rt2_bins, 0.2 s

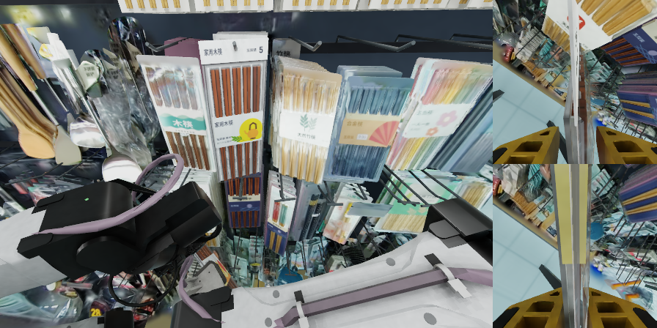R 59 -4 924, 53 -6 -84, 55 -73 40, 9. L 159 107 985, 54 -1 -84, 56 -74 37, 25. Camera -62 -26 1365, 79 3 -61, 2 -100 -1

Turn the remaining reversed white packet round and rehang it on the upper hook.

0 128 128 128 128 128 128 255 127 129 128 130 126 130 192
